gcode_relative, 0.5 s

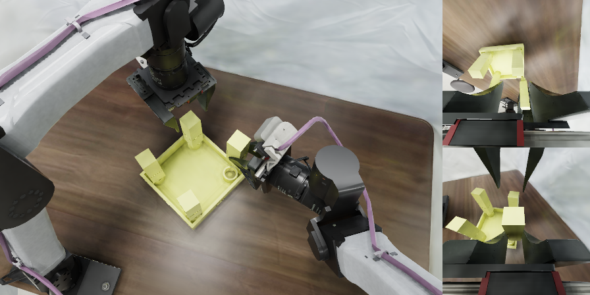R 295 10 123, 36 91 -20, 93 -37 2, 30. L 328 118 166, 4 5 -100, 83 -55 1, 62. Camera 83 -15 683, 36 10 -93, 27 -96 0

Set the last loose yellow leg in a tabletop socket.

T1 G91 G1 X0.2 Y0.0 Z-0.9 A0.0 B0.2 C-0.1 S0.0
T2 G91 G1 X-4.4 Y3.1 Z2.7 A1.2 B-1.4 C8.6 S61.8
